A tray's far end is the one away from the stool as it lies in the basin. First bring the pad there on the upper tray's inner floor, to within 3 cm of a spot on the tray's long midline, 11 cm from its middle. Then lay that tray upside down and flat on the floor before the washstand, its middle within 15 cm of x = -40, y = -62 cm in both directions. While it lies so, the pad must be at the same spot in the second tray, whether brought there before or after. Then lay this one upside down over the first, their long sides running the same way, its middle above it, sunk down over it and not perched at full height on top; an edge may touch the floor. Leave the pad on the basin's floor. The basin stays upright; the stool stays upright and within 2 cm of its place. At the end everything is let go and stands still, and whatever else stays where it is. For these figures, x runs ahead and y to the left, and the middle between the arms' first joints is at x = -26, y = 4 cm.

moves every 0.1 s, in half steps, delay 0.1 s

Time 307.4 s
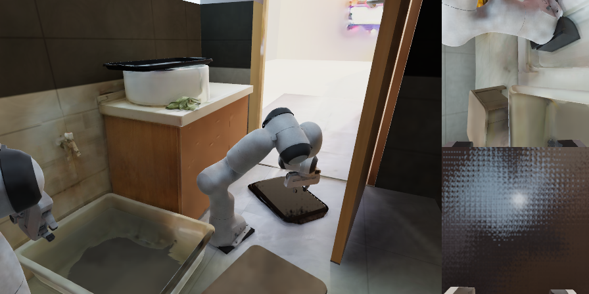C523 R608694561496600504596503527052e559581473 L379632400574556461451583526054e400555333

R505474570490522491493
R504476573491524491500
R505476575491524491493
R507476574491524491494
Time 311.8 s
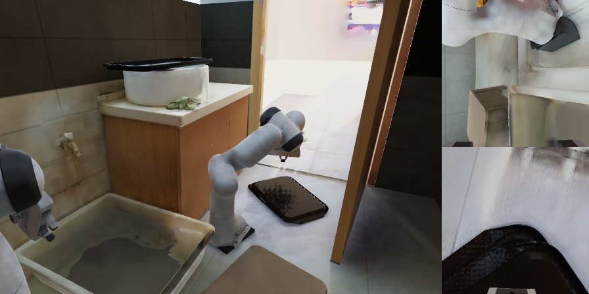C523 R600682628500600499597500477000e565591521 L379632400574556461451583526054e400555333

hold
hold
hold
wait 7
R505524517
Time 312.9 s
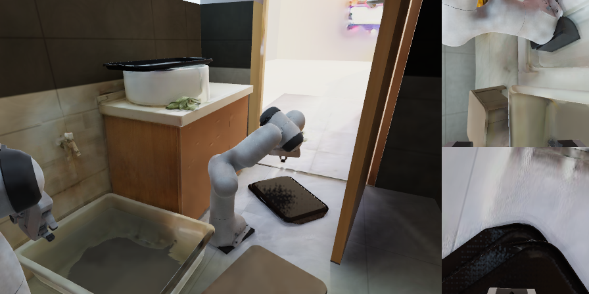C523 R600682628500600499597500477000e565591521 L379632400574556461451583526054e400555333

R513548534
R513548534
R516566550
R524578564
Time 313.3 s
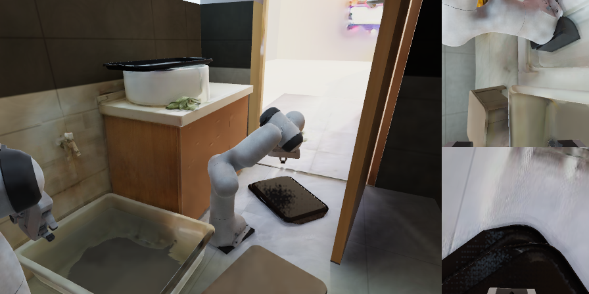C523 R600686629500600499597500478000e566593523 L379632400574556461451583526054e400555333

R529582570
R532594571502502499500
R531604569e521624561
R529600561500504500500e519622553
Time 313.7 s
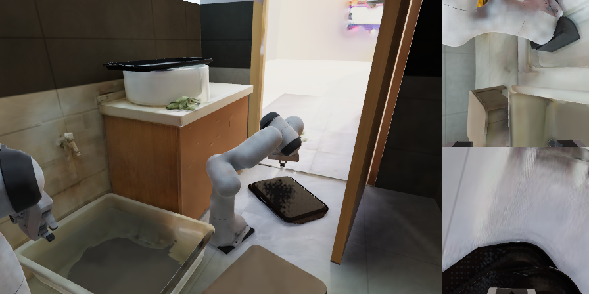C523 R602696636501600499598499478000e567602529 L379632400574556461451583526054e400555333

R525606546
R520610530
R517598519
R515584513
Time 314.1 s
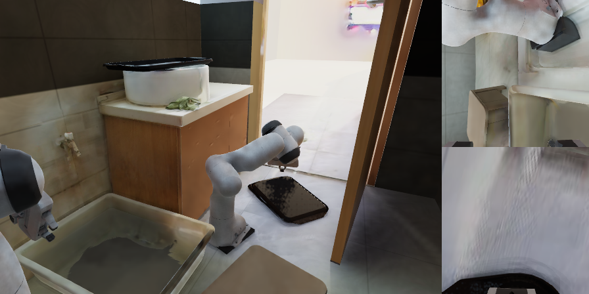C523 R603709639500600500597500477000e569612533 L379632400574556461451583526054e400555333

R512558508e511564506
R511536504e512548497
R506522499
R505516491
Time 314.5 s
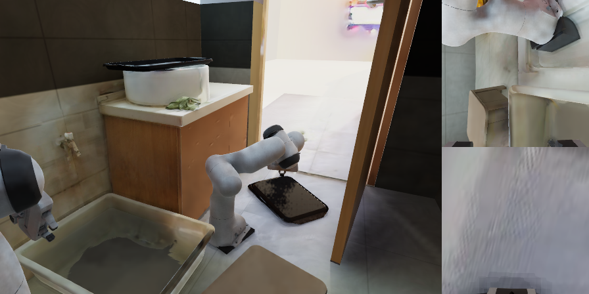C523 R603714639501600500597499477000e570617533 L379632400574556461451583526054e400555333

R503516483
R497516477
R492516473
R489514470e519512465
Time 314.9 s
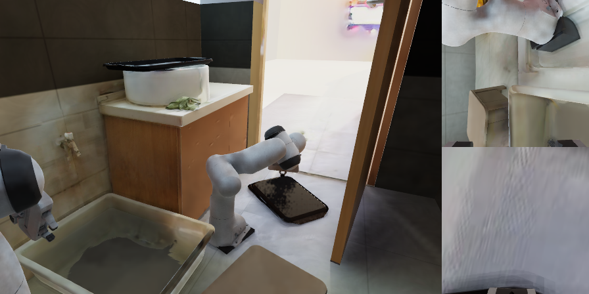C523 R604714637500600501597500476000e572617531 L379632400574556461451583526054e400555333

R488516464e520508462
R488516457
R487516456
R488518453
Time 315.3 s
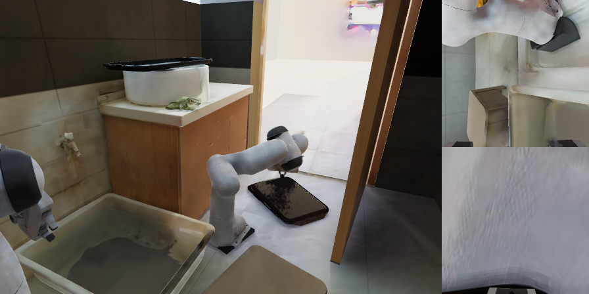C523 R603713634500600502597500476000e573617527 L379632400574556461451583526054e400555333

R488518453
R487518451
R486518449
R488520448
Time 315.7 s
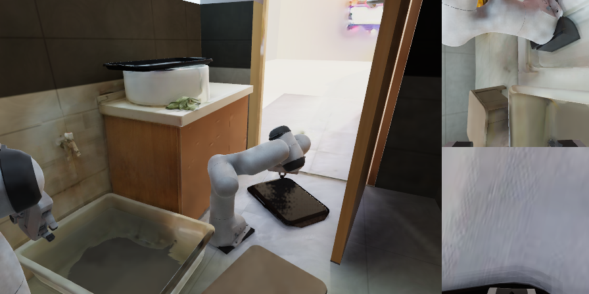C523 R602713630500600502597501476000e575615523 L379632400574556461451583526054e400555333

R487520447
R488520448
R487520447
R487522447
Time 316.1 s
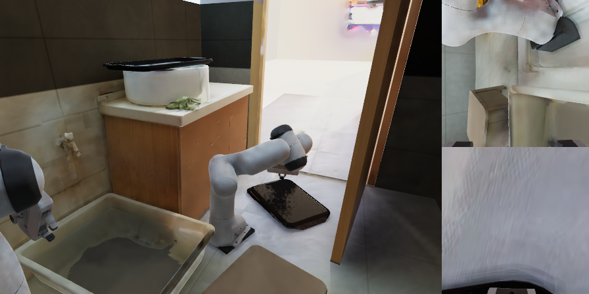C523 R600713625500600502597501476000e575612519 L379632400574556461451583526054e400555333

R488520448
R487522447
R486522449
R486522449
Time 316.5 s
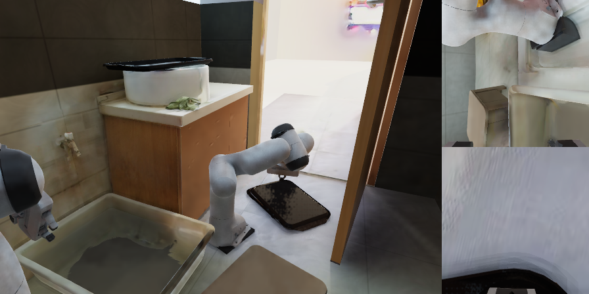C523 R599713621500600502597501476000e576610516 L379632400574556461451583526054e400555333

R490522458
R500500500500500500500
R500500500
R502500504
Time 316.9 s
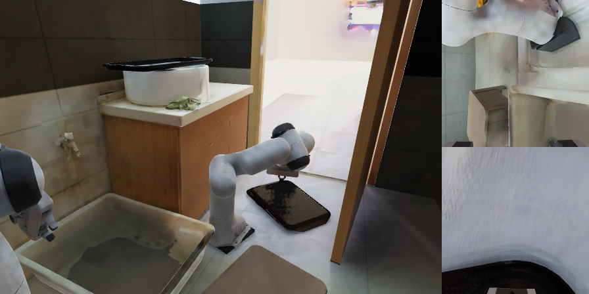C523 R598712620500600502597501476000e576609514 L379632400574556461451583526054e400555333

R502502504
R508500518496502500500
R513498534493504499500
R518506545493504499500
R520516550494504501500
R519530542495504502500
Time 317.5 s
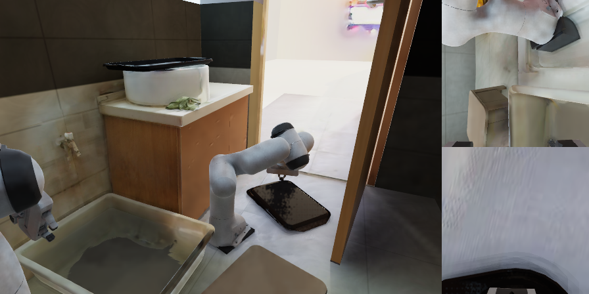C523 R599711623502600502597499476000e575610517 L379632400574556461451583526054e400555333

R514542531495504504500
R509542516494504507500
R506538504494504507500
R505528496496504506500
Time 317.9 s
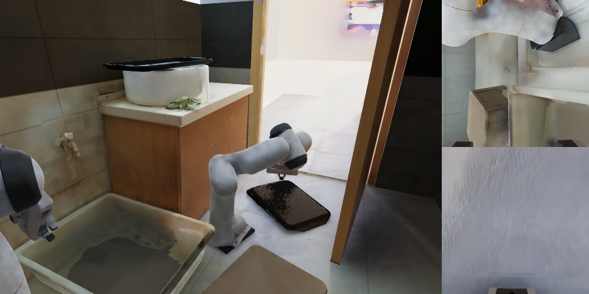C523 R600714625502600501597498475000e575611520 L379632400574556461451583526054e400555333

R505520491495502504500
R501514488
R499512483
R496510476
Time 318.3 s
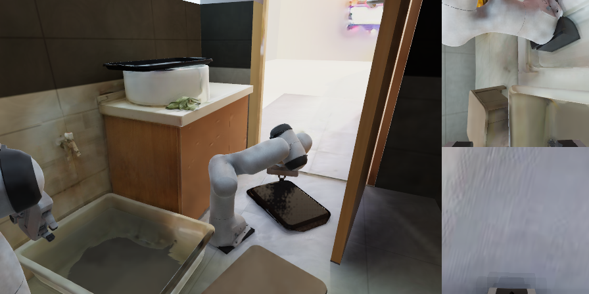C523 R600715624502600500597498475000e575612519 L379632400574556461451583526054e400555333

R493510470
R491508465
R489508461
R491508465
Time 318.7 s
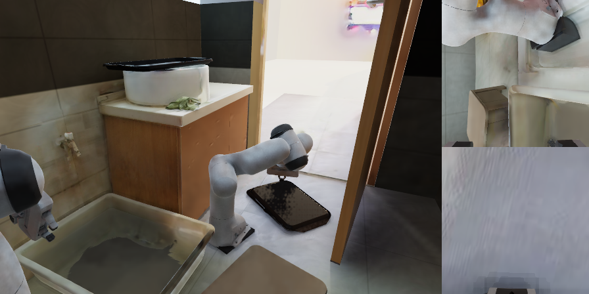C523 R599714622501600501597500475000e576611518 L379632400574556461451583526054e400555333

R492508466
R492508466
R491508471
R491508471
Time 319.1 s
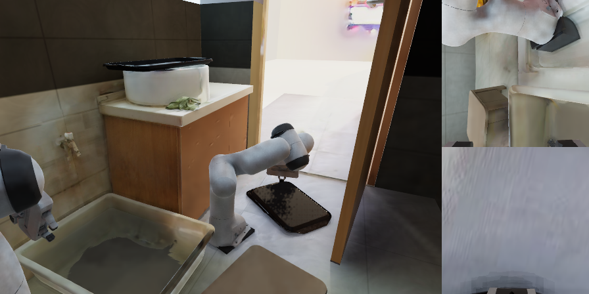C523 R599714620500600500597500475000e576610515 L379632400574556461451583526054e400555333

R492508468
R493508470
R495510474
R497510479
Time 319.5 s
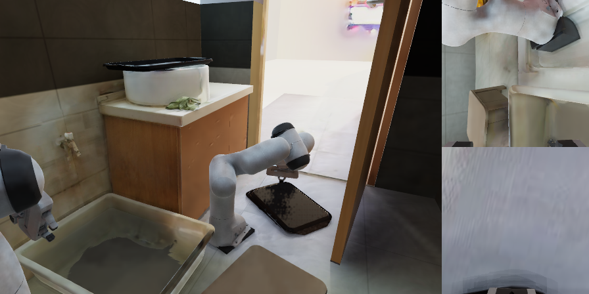C523 R598714617500600500597500475000e576608514 L379632400574556461451583526054e400555333

R497510484
R498510486
R499510487
R499510487
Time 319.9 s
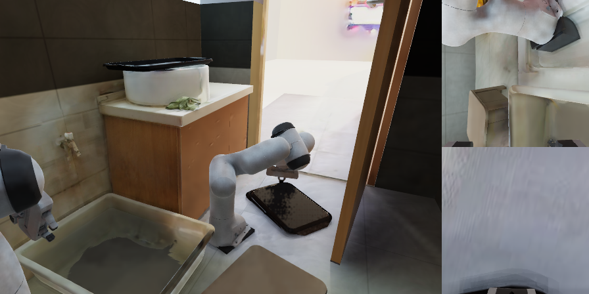C523 R598714617500600500597500474000e576608513 L379632400574556461451583526054e400555333

R500510489
R500510491
R500510491
R501510493
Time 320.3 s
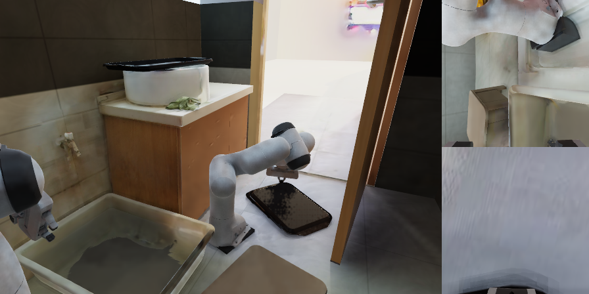C523 R597714616500600500597500475000e576607513 L379632400574556461451583526054e400555333

R501510493
R501510493
R501510493
R501510493
R501510493
R501510493
R504496505
R507482516
R508446518498500501507
R509410520498500501507
R510370517500502500509
R508344512501502502506
R502338499492514501514
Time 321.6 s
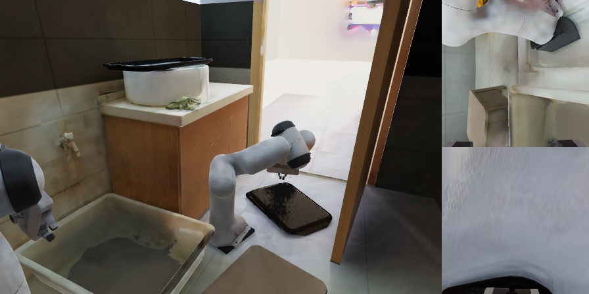C523 R599700617501600499596499473008e574602511 L379632400574556461451583526054e400555333

R496342486485524500512
R492346477478534501519
R486346473478540499510
R485344472478544499517
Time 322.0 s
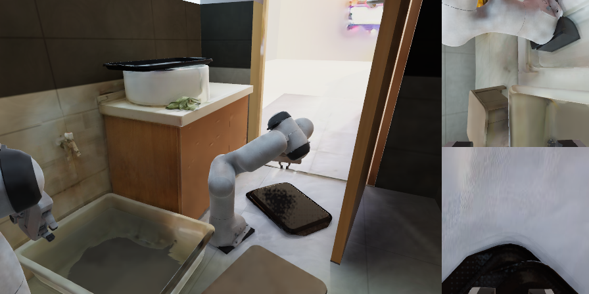C523 R599682613502599489591494460029e569592509 L379632400574556461451583526054e400555333

R488340473478544499510
R489340474478546501518
R490336478480546500511
R490336483481546502518
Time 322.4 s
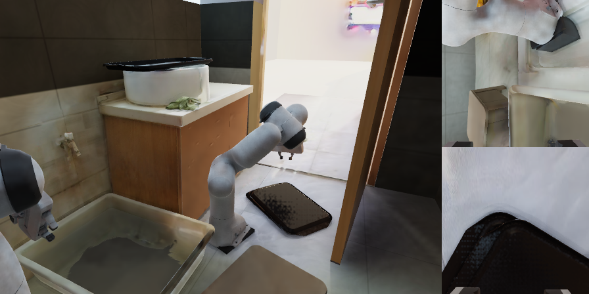C523 R598663605501597475579484441050e561581509 L379632400574556461451583526054e400555333

R488334483484544503510
R485334485484544503517
R482334488484544503510
R480344494486542504515
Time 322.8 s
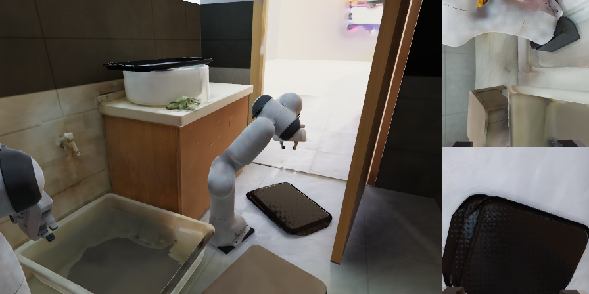C523 R599643597497593462562472427070e554574510 L379632400574556461451583526054e400555333

R478354501489538505508
R480394513497524508506
R482432523502512510500
R482462528507504510500
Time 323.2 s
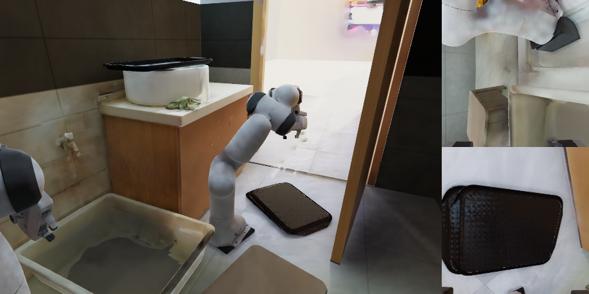C523 R598627594493589456549465421077e551571512 L379632400574556461451583526054e400555333

R481476530508502512500
R478478529508500512500
R479476531508500512500e493500518
R482476528509500509500
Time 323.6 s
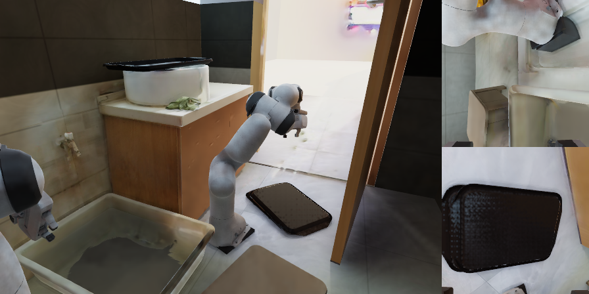C523 R597627595490589456549466420077e550571513 L379632400574556461451583526054e400555333

R491480519507498506500
R499484507
R504490498
R504496494
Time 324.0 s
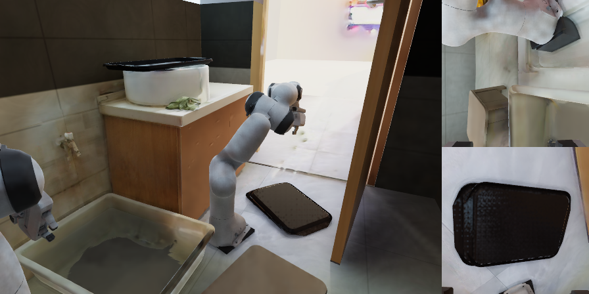C523 R596624598488591459550470419077e550571515 L379632400574556461451583526054e400555333

R502502495
R500504496
R499504498
hold
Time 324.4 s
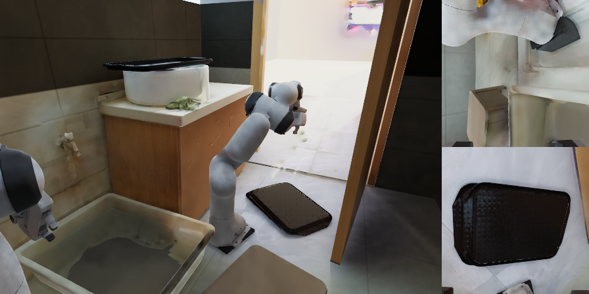C523 R596624598488590459551470419077e549571515 L379632400574556461451583526054e400555333

hold
hold
hold
hold
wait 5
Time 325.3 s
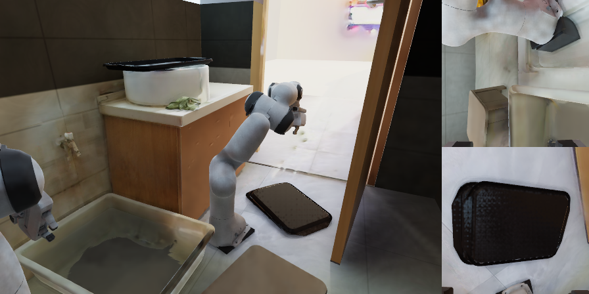C523 R596624597488590459551470419077e549571515 L379632400574556461451583526054e400555333

hold
hold
hold
hold
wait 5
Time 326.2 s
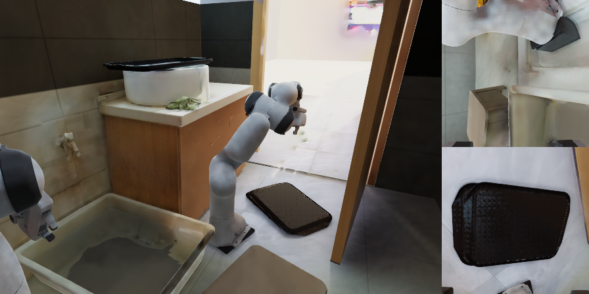C523 R596625597488590459551470419077e549571515 L379632400574556461451583526054e400555333

hold
hold
hold
hold
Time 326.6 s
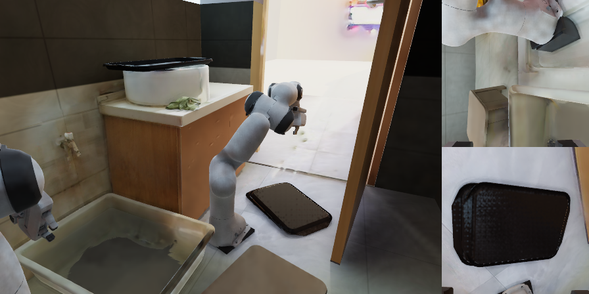C523 R596625597488590459551470419077e549571515 L379632400574556461451583526054e400555333

done
